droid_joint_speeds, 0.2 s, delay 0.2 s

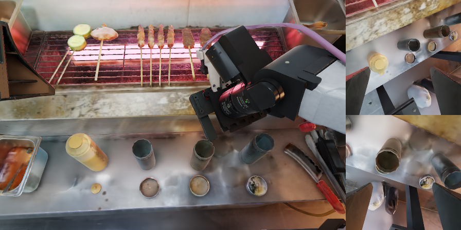R joints 34 89 67 -48 5 11, 264 -118 259, 33 13 -94, 39 -92 1, 87. L joints 11 74 80 -65 37 15, 279 246 409, 51 -52 -69, -37 -85 37, 87. Camera 59 9 708, 46 -2 -89, -2 -100 1

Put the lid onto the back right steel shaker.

[0.73, 0.33, -0.62, 1.35, 0.35, 0.26, 0.00, -0.07, -0.11, -0.52, 0.61, 0.58, 0.11, 0.00]
